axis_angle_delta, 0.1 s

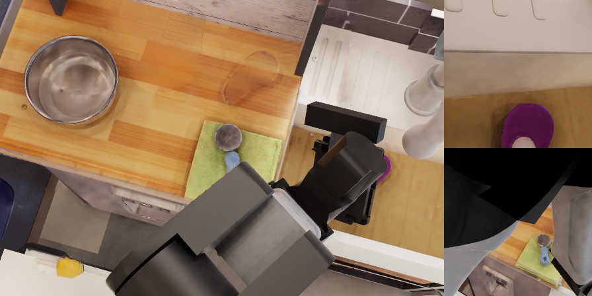R 344 -263 -75, 55 -41 -73, -14 -91 39, 23. Camera 152 -120 769, 24 6 -97, 26 -97 0

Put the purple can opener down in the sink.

position: 0.3 -0.5 -0.1; rotation: -0.88 -0.47 0.03 1.1; gripper: 0.0
